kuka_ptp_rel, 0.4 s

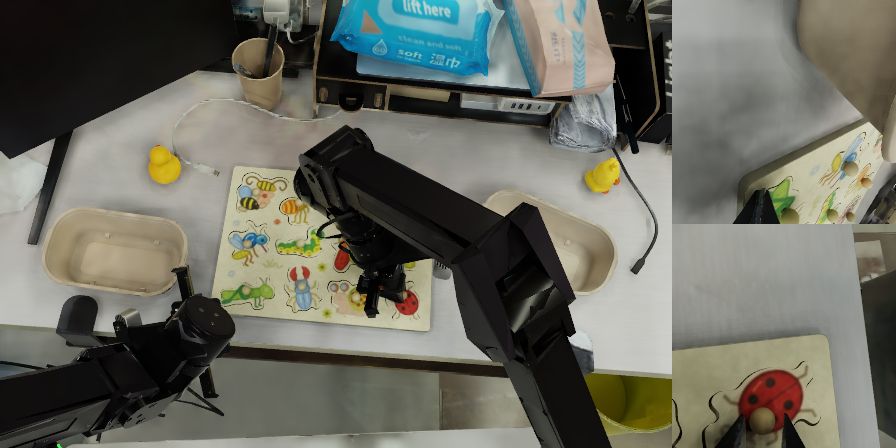R joints 41 134 106 -90 7 140, 265 -93 21, -30 -39 -87, -95 17 26, 15. L joints -47 75 19 2 -23 -137, 234 148 19, 63 -13 -76, 77 17 61, 0. Camera -3 -2 850, 40 -1 -91, 3 -100 2

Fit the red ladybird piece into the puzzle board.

R: PTP_REL {A1 0.02, A2 -0.45, A3 0.70, A4 -1.35, A5 -0.03, A6 0.00}
R: GRIP(25.0)
L: PTP_REL {A1 0.03, A2 -0.20, A3 0.17, A4 -0.45, A5 0.06, A6 -0.01}
